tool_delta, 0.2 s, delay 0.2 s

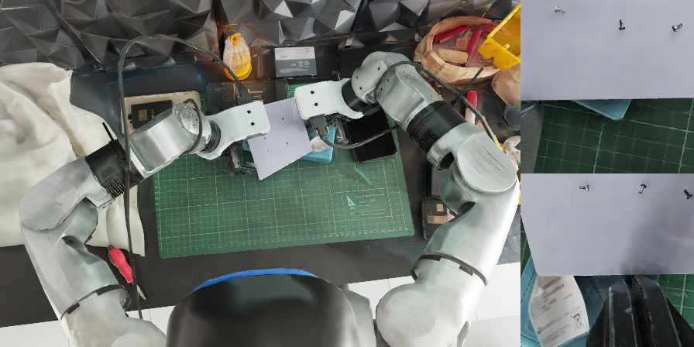R 88 646 229, -50 85 -14, -24 1 97, 0. L -27 649 194, 48 87 12, 28 -3 -96, 76. Camera 685, 0 98 22, 100 0 0

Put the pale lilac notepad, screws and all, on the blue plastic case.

R502500501 L503500500501502502501
